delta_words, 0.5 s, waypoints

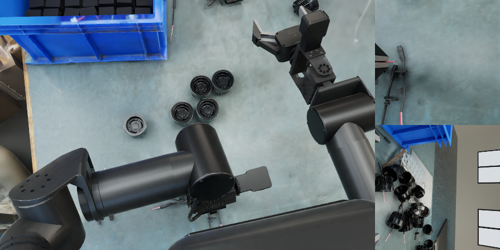R 204 748 457, -31 24 92, 95 -1 32, 107. L 46 892 47, -1 100 4, 27 4 -96, 2. Camera 955, 0 97 24, 100 0 0

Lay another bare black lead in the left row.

R left 13 down 10 near 30 tipnear 9 ccw 5 tipright 8 close 50 L left 127 down 6 away 28 tipaway 1 ccw 47 tipright 2 close 2
